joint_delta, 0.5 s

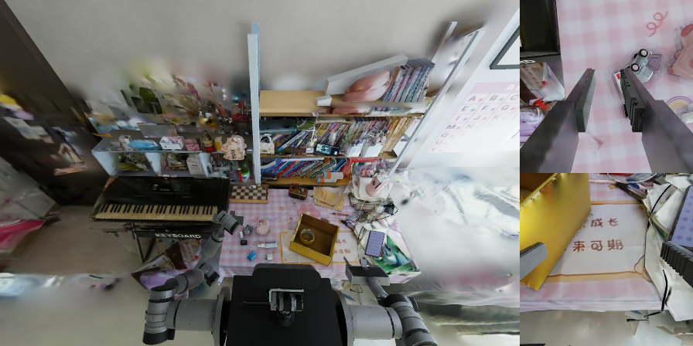R joints 65 -68 -68 -138 28 65 2, 314 -412 129, 78 -3 -62, -1 -100 3, 92. L joints -118 -99 127 -111 4 117 -31, 498 234 155, 43 -4 -90, -9 -100 0, 20. Camera -112 44 1203, 70 4 -72, 4 -100 -2

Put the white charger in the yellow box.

R527505514472513556506500 L502505499496502504499501
